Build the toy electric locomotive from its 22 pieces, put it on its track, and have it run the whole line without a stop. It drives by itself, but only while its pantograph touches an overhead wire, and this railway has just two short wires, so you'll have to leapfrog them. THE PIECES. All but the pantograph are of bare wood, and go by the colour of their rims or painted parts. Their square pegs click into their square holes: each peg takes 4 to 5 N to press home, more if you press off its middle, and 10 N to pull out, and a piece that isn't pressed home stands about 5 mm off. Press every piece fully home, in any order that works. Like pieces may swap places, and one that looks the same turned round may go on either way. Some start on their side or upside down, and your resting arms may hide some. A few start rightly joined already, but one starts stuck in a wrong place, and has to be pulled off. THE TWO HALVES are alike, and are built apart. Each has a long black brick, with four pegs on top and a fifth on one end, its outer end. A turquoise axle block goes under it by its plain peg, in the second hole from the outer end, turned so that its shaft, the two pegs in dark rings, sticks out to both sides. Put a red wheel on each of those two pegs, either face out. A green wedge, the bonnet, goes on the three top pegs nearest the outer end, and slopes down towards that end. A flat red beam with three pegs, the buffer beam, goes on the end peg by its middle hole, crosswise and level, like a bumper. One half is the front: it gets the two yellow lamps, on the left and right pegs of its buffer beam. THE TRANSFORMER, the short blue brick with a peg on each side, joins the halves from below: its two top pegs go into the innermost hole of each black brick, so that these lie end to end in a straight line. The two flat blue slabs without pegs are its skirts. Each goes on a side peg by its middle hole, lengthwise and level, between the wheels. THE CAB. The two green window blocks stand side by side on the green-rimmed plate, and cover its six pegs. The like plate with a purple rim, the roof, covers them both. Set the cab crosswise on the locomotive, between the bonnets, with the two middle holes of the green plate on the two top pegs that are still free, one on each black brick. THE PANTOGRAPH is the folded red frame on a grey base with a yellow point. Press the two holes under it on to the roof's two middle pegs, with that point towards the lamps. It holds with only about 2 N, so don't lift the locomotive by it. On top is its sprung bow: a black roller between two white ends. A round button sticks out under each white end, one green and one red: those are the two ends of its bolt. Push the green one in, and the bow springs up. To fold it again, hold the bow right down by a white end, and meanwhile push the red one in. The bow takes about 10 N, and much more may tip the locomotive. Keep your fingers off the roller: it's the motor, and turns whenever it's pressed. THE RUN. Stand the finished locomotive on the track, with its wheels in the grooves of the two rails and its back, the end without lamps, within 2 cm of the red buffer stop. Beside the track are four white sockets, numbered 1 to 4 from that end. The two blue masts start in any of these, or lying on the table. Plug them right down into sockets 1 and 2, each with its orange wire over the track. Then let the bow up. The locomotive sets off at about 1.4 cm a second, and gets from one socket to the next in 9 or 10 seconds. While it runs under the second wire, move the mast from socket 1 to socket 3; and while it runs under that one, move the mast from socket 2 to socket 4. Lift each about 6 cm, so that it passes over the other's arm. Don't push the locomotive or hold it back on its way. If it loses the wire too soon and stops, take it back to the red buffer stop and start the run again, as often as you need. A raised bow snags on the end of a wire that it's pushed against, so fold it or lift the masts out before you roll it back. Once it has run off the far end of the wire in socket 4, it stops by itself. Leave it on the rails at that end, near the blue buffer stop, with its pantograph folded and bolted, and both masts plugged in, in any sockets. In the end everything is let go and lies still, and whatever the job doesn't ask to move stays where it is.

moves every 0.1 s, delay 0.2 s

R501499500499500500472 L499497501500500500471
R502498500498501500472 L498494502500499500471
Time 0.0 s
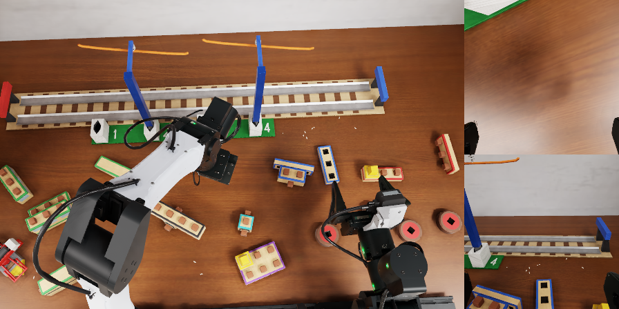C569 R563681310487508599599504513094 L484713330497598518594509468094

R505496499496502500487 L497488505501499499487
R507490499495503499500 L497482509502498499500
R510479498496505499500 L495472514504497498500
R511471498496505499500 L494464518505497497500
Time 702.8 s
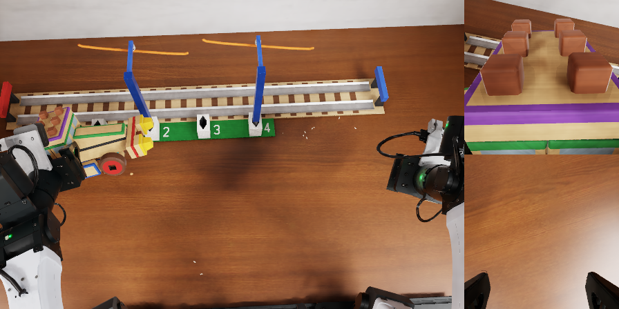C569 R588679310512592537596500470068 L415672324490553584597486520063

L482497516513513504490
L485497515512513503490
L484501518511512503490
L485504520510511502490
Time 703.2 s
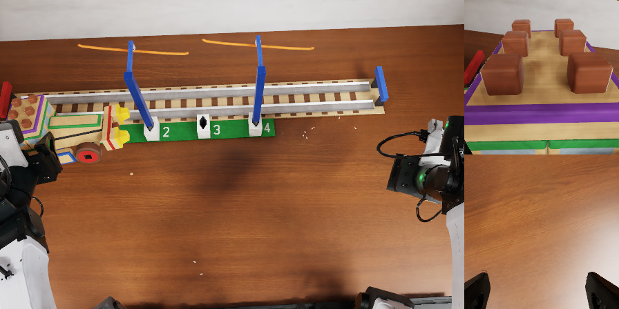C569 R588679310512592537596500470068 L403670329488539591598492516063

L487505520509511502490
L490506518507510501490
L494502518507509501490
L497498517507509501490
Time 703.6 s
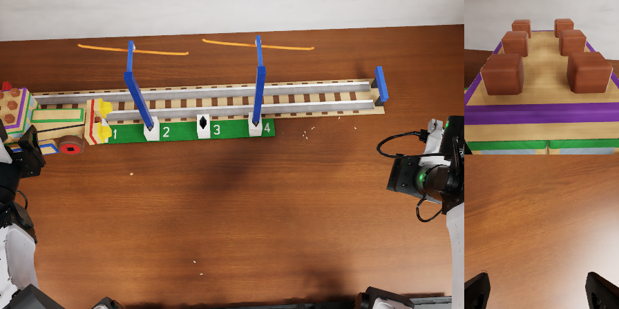C569 R588679310512592537596500470068 L393672334489531595599496513063

L498494516507508500490
L499491514506508500490
L499489513506507501490
L499487513506507501490
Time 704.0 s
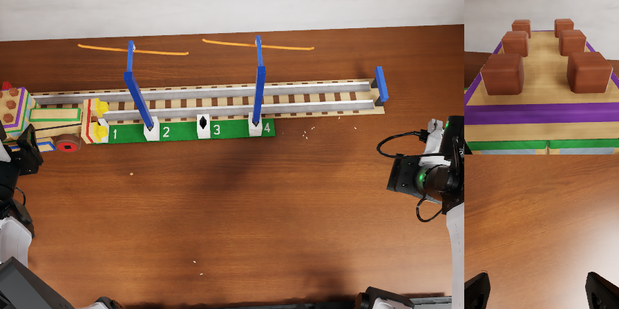C569 R588679310512592537596500470068 L390677337490528595599496512063

L498486513507507501490
L497487513507507501490
L498488512506506501490
L501487511505506500490
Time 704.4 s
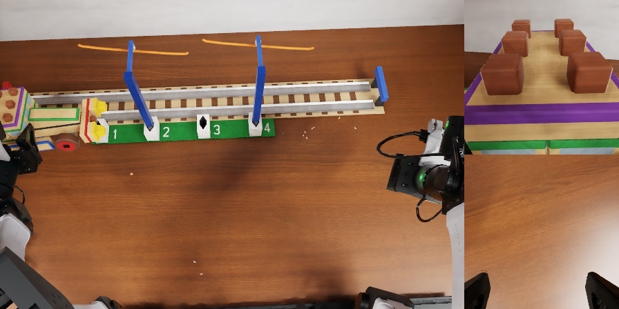C569 R588679310512592537596500470068 L388679338490527596599496512063

L503485510505507500490
L502483509506506501490
L503483509506507501490
L503484509505507500490
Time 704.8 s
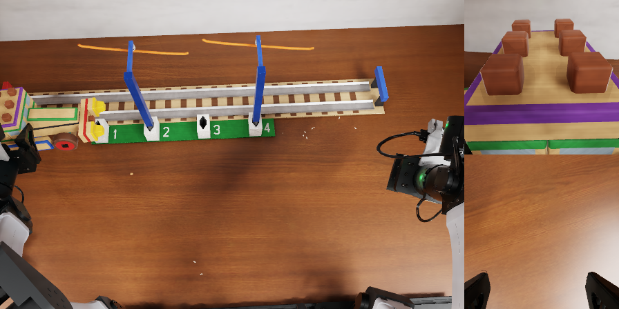C569 R588679310512592537596500470068 L387680338490527596599496512063

L504485509505507500490
L504485509505506500490
L504485509505506500490
L504485509505506500490
L504486509505506500490
L504486509505506500490
L504485509505506500490
L504486509505506500490
L504485509505506500490
L504486509505506500490
L504485512505507500490
L504485515505507500490
L504483522506507501490
L506482527507508501490
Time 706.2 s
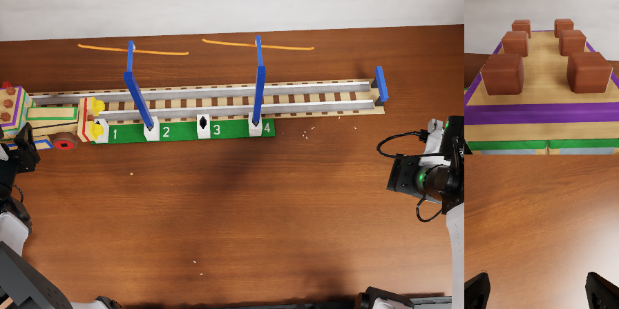C569 R588679310512592537596500470068 L387679339490527596599497512063

L507481535508508501490
L509482541508508501490
L512483547508508501490
L513483550509508501490
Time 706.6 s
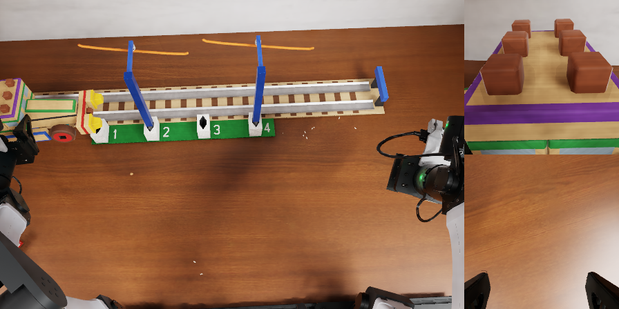C569 R588679310512592537596500470068 L386678345491524597599498510063

L511484541508507500490
L514486540508506500490
L518487542508506500490
L515487535508505500490
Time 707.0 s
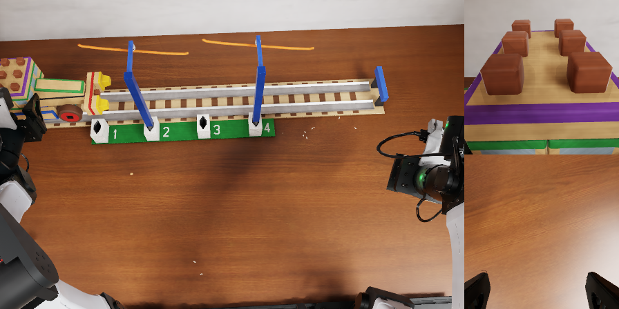C569 R588679310512592537596500470068 L388678357495520598600499505063

L520489529507505500490
L522490525507505500490
L523493522506504500490
L528496519506504499490
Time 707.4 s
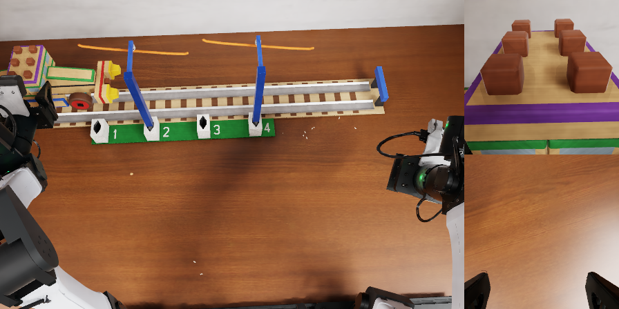C569 R588679310512592537596500470068 L393680365497517599600499503063

L530500514505504499490
L528505509503504498490
L523512504501504497490
L517519502499503497490
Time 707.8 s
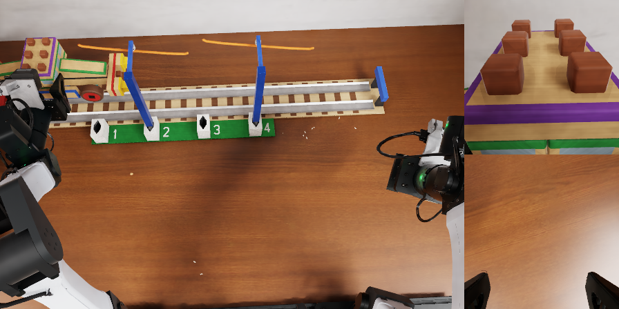C569 R588679310512592537596500470068 L399679370498512599600501502063

L513519502500503497490
L512517502500503498490
L513513502500504498490
L514511503500505498490
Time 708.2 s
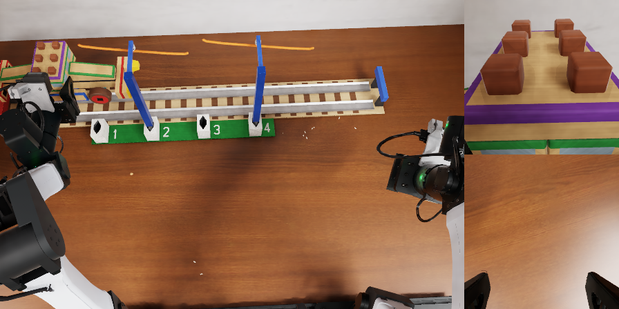C569 R588679310512592537596500470068 L402683370497513599600500503063

L514510503501505498490
L513510503501505498490
L513512502501505498490
L513510502501505498490
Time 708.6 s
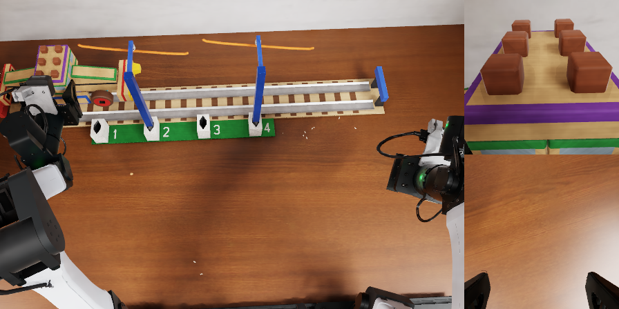C569 R588679310512592537596500470068 L402686370497514599600500503063

L513507502501505498490
L513504502501505498490
L513502502501505498490
L513502502501505498490
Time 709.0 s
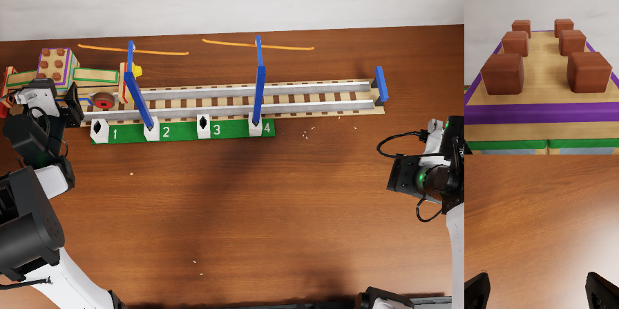C569 R588679310512592537596500470068 L402689370497514599600500503063

L513502502501505498490
L513502502501505498490
L513502502501505498490
L512502502501505498490
L509502501500504498490
L506502500500503499490
L503501500
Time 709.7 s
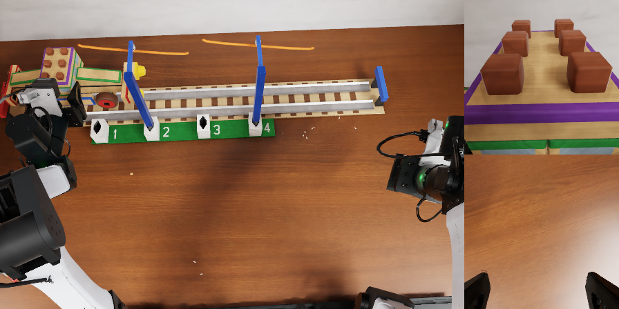C569 R588679310512592537596500470068 L404689370500513599600499500063

L502501500
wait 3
L500503500
L499505500
L496508500500499500490
